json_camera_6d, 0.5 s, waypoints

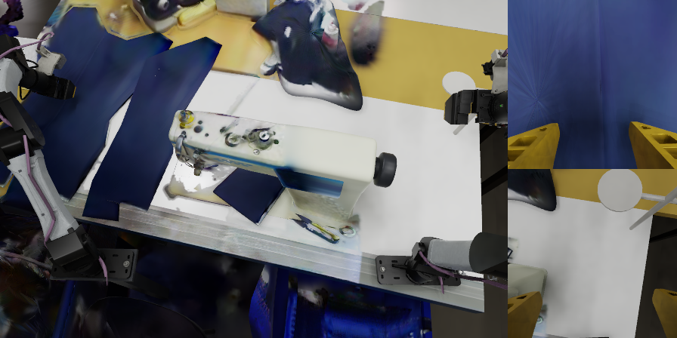R 459 -116 744, 4 -6 100, 100 2 -3, 94. L -600 -249 1133, 15 1 99, 96 25 -15, 58. Camera 955, -1 -42 -91
{"right": {"position": [0.459, -0.116, 0.744], "rotation": [0.021, -0.998, -0.061, 0.999, 0.023, -0.035], "gripper": 0.094}, "left": {"position": [-0.600, -0.249, 1.133], "rotation": [0.245, -0.969, -0.030, 0.958, 0.246, -0.149], "gripper": 0.058}}

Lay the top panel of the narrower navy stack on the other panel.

{"right": {"position": [0.458, -0.116, 0.744], "rotation": [0.021, -0.998, -0.062, 0.999, 0.023, -0.034], "gripper": 0.094}, "left": {"position": [-0.595, -0.241, 1.145], "rotation": [0.246, -0.969, -0.030, 0.957, 0.248, -0.150], "gripper": 0.059}}
